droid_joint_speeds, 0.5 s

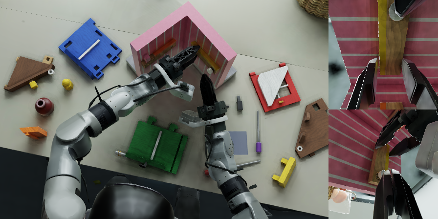R joints -25 -31 43 11 -87 27 -18, 382 -73 129, 88 41 24, -43 48 76, 0. L joints -62 27 -64 34 27 -2 13, 442 -39 133, 75 -66 -2, -2 1 -100, 30. Camera 77 -32 936, 25 5 -97, 20 -98 0

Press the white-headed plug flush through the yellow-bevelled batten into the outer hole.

[-0.04, -0.01, -0.03, 0.08, 0.05, -0.05, -0.05, 1.00, 0.00, 0.00, 0.00, 0.00, 0.00, 0.00, 0.00, 1.00]
